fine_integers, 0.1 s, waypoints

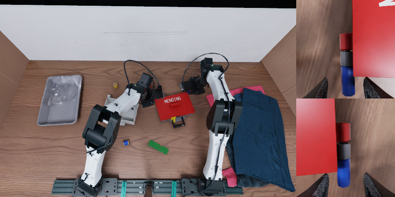R 505 -239 54, 11 28 -95, 95 24 18, 36. L 446 -9 52, 26 -35 -90, -95 -23 -19, 37. Camera 41 18 876, 45 -1 -89, 0 -100 1
50538,-23876,5404,-18379,-24071,-4446,3649,44551,-891,5231,22903,-18725,6638,3741

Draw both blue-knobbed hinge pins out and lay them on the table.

50342,-23672,5001,-18342,-24059,-4507,3668,44369,-778,5016,22989,-18603,6524,3706
